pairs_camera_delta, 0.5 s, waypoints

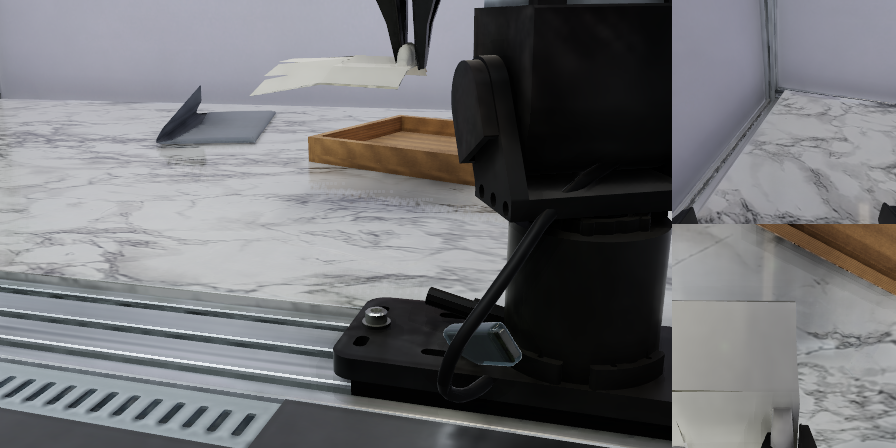R 53 -129 567, 2 96 29, 97 6 -24, 8. L -577 -213 878, 1 -15 99, 100 -3 -2, 94. Camera 161, -2 -96 -29

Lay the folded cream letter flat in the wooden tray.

R: position x=+43 y=-43 z=+74 rotation rx=-1.7 ry=-38.8 rz=-11.8 grip=-8 | L: position x=+0 y=+0 z=+0
